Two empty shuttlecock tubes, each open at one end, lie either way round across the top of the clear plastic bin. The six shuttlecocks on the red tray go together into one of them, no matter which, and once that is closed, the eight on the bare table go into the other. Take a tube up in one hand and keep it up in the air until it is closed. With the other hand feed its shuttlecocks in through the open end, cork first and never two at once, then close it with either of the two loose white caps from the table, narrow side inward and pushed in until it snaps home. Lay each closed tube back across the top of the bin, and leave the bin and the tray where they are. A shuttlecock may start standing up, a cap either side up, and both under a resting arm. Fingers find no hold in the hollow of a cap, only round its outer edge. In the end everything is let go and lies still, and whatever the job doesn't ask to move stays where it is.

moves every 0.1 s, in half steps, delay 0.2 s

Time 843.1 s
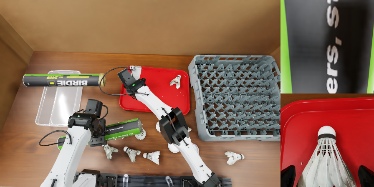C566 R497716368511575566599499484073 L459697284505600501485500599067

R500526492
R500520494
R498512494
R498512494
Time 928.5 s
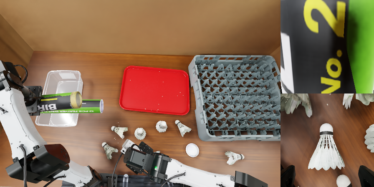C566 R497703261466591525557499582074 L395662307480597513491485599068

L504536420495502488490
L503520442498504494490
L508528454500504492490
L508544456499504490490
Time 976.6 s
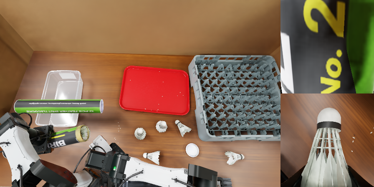C566 R468695265469589533566495575042 L404695276507600501485500599068

R572482532515448473500
R562484529515446473500
R553484527515446475500
R541484526515446475500
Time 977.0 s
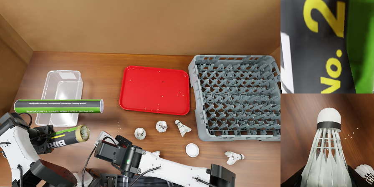C566 R476688271468588536551484585042 L404695276507600501485500599068

R535484526513446475500
R517478527515446475500
R500464532515446481500
R484456533517446485500
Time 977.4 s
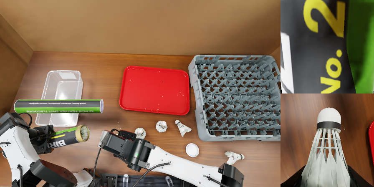C566 R483683277471589536523471593042 L404695276507600501485500599068

R480466533515446481500
R476478533515446477500
R472490534515446475500
R453506526513452475500
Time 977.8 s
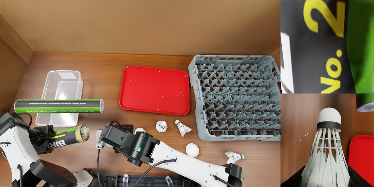C566 R481672281466586538502461592042 L404695276507600501485500599068

R431518520509458480500
R444528511503470484500
R444544499499482486500
R433550485497488488500
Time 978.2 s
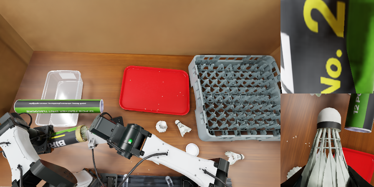C566 R473667286465585538480453586042 L404695276507600501485500599068

R421552482498492492500
R443554487495494490500
R456550494496498492500
R460542498496502494500
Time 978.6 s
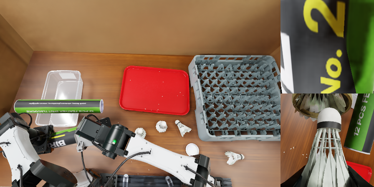C566 R462670285464586537473453584042 L404695276507600501485500599068

R460542496496502494500
R464548492494500492500
R470548494494500492500
R476544495496502492500
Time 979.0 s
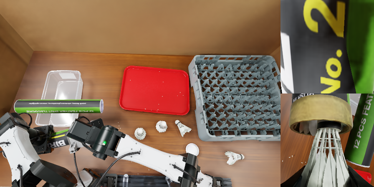C566 R455671284464586537473452584042 L404695276507600501485500599068

R480542495496502492500
R480542495496500492500
R480544495496500494500
R480546497496500492500
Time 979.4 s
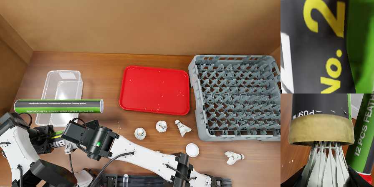C566 R452672284464586537473453584042 L404695276507600501485500599068

R484544497496500492500
R490544497494500492500
R496542496494500492500
R496540498494500492500
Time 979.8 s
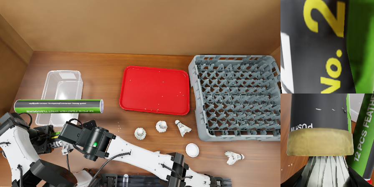C566 R449673283464586537473452584042 L404695276507600501485500599068

R496540498496500492500
R496540498496500492500
R498538496496500494500
R500526496
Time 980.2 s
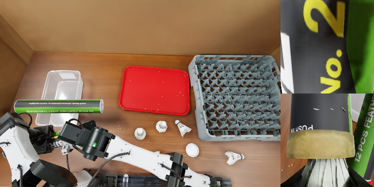C566 R449674283465586537473453584042 L404695276507600501485500599068

R502516496
R502510496
R502504498
hold
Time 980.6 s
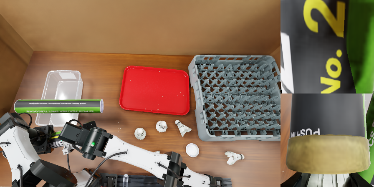C566 R449678283467587536472454584042 L404695276507600501485500599068

hold
R500496498
R500494498
R500494498
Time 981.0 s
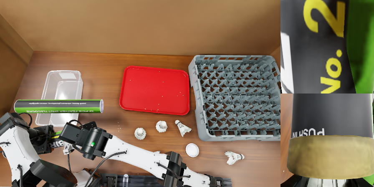C566 R449679283467588536472455585042 L404695276507600501485500599068

R500494498
R500494500
R500494500
R500494500
R500496500
R500494500500500500540
R500494500500500500540
R500494500500500502522
R498492500
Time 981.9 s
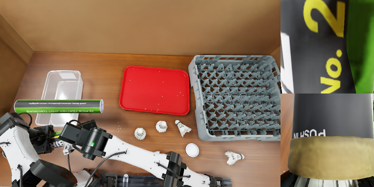C566 R449679283467588535471455585071 L404695276507600501485500599068

R512470493498498506500
R529448486497494510500
R547430488495492518500
R562416491495490524500
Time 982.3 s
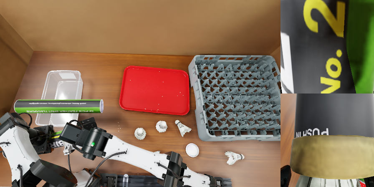C566 R450679282467588534471456585083 L404695276507600501485500599068

R550438497497492516500
R532470508498494506500
R515502511
R511520509
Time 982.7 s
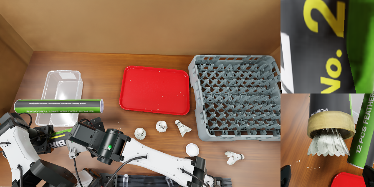C566 R456666279455584531473454585083 L404695276507600501485500599068

R511514511
R509510514
R509506512
R506502508
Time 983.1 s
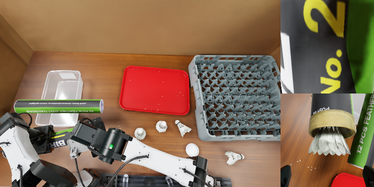C566 R457667279455584530472455585083 L404695276507600501485500599068

R504500502
R502496500
R500494500
R500494500
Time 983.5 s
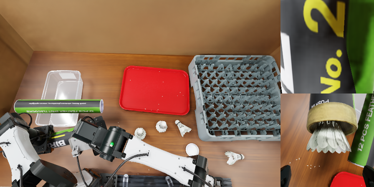C566 R458669280456585530471455585083 L404695276507600501485500599068

R500494500
R500494500
R500494500
R500494500
R500494500
R500496500
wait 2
R500512508498500502460
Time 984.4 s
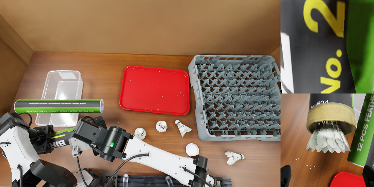C566 R458668280456585530471455585083 L404695276507600501485500599068

R499524516498498504460
R499536520496498504460
R499546518496496502465
R478546505496496498477
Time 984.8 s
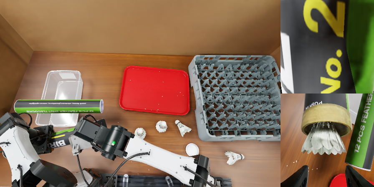C566 R457669282453583530473454585038 L404695276507600501485500599068

R460540494496496496495
R431540488
R413554484498498496500
R431560478496498492500
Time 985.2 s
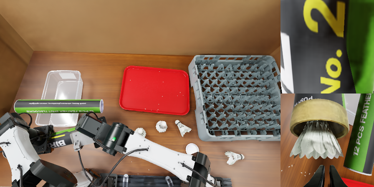C566 R454671285450581530474453585008 L404695276507600501485500599068

R461554478496500492500
R481544485496500492500
R509520480496498494500 L502500504
R535496476494496496500 L502500504
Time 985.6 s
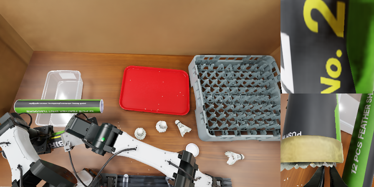C566 R446673285450581530474453584009 L403695275506600500485501599068

R563480475494494500500 L502500504
R577462478492492506500
R551474485494492506500
R524492497496494502500
